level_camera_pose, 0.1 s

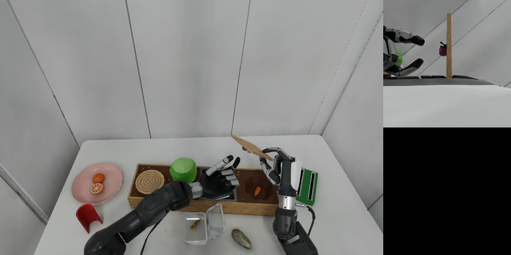R 229 592 512, -84 -25 48, 48 -75 45, 6, tips -55 143 168, -52 170 164, -41 122 106, -58 127 97, -85 124 93. L 136 599 497, 59 -75 30, 64 66 38, 29, tips -5 128 185, -6 177 180, 5 124 115, 24 129 113, 45 130 116. Camera 834, -1 68 74, 100 1 0
R557648378416475548548425545006t500500500i500500500m500500500r500500500l500500500 L534650374559425530564566538029t500500500i500500500m500500500r500500500l500500500

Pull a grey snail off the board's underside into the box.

R557648378416475548548425545000t500499500 L535650375558425530566566537034
